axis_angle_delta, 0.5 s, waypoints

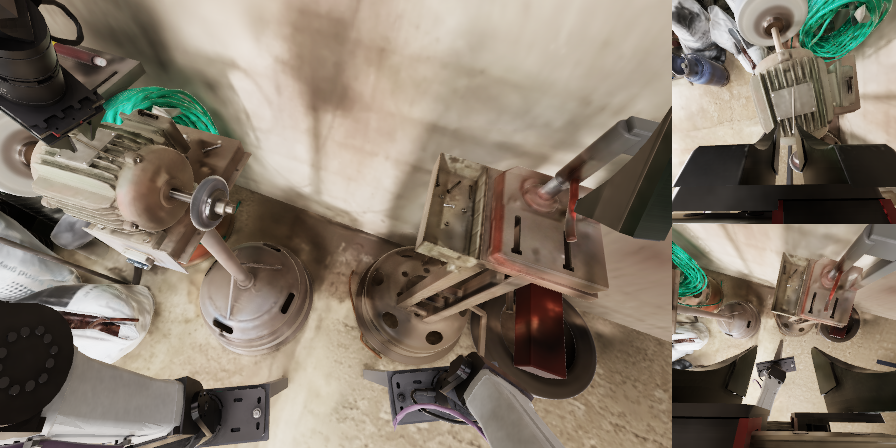R 163 -288 1355, 69 -14 -71, -20 -98 0, 87. L 369 339 1265, 32 57 -75, 84 -55 -6, 22. Camera 60 8 1552, 46 -7 -88, -8 -100 4

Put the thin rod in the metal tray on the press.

right position: 0.0 0.0 0.0; rotation: 0.45 0.49 0.75 0.1
left position: 1.9 1.3 -3.4; rotation: 0.15 -0.96 -0.23 3.5; gripper: 2.2
